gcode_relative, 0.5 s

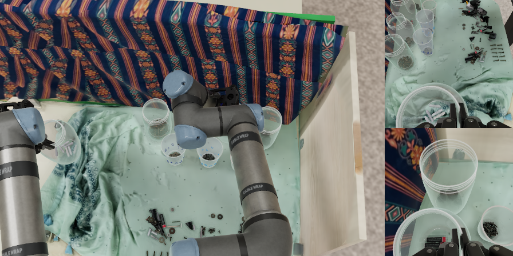R 628 -113 161, 4 -53 -85, -100 -9 1, 7. L 447 358 364, 0 -52 -85, -100 0 0, 7. Camera 72 -32 1459, 38 3 -92, 8 -100 0

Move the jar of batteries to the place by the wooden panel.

T1 G91 G1 X-0.2 Y0.1 Z30.5 A0.0 B0.0 C0.0 S0.5
T2 G91 G1 X0.0 Y0.0 Z0.0 A0.0 B0.0 C0.0 S0.0
